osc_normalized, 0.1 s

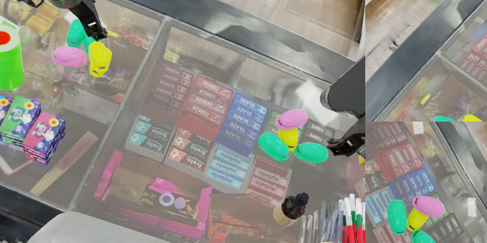R 475 -238 121, 49 4 -87, 80 -43 42, 57. L 499 204 114, 53 -6 -85, -63 -69 -35, 51. Camera 0 -3 709, 53 1 -85, 33 -92 19

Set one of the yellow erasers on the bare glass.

[0.023, 0.036, -0.013, -0.068, 0.039, 0.090, -0.82, -0.017, -0.018, -0.026, 0.055, 0.085, -0.073, -0.63]
